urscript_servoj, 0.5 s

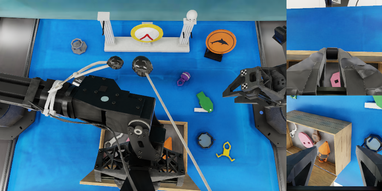R joints -3 -46 50 1 51 92, 7 -223 206, 2 58 -82, -8 -81 -58, 50. L joints -10 22 -24 -34 88 82, -201 6 244, -56 3 -83, 3 100 1, 13. Camera -137 -2 687, 28 1 -96, 2 -100 -1
servoj([-0.0449, -0.8105, 0.8790, 0.0194, 0.8942, 1.6021]) # right
rq_move(73) # right
servoj([-0.1788, 0.3910, -0.4233, -0.5967, 1.5286, 1.4271]) # left
rq_move(206) # left

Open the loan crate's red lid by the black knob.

rq_move(74) # right
servoj([-0.3692, 0.4922, -0.3873, -0.6090, 1.3177, 1.3419]) # left
rq_move(255) # left
